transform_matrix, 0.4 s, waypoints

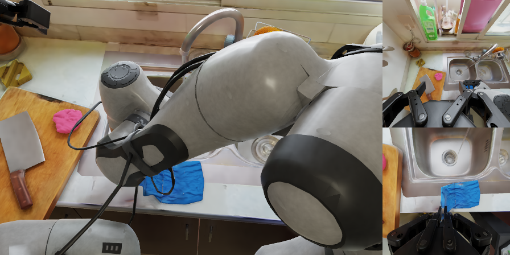R 272 155 117, -3 1 -100, -1 -100 -1, 9. L 349 335 495, 48 -3 -88, -2 -100 2, 88. Camera -106 -6 973, 50 4 -86, 9 -100 0
right matrix: 0.999 -0.014 -0.033 0.272 -0.014 -1.000 0.006 0.155 -0.033 -0.006 -0.999 0.117; gripper: 0.009
left matrix: 0.876 -0.020 0.482 0.349 -0.008 -1.000 -0.025 0.335 0.482 0.018 -0.876 0.495; gripper: 0.088

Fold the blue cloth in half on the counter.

right matrix: 0.999 0.041 0.000 0.274 0.041 -0.999 -0.002 0.085 0.000 0.002 -1.000 0.138; gripper: 0.000
left matrix: 0.877 -0.020 0.481 0.349 -0.009 -1.000 -0.026 0.335 0.481 0.018 -0.877 0.494
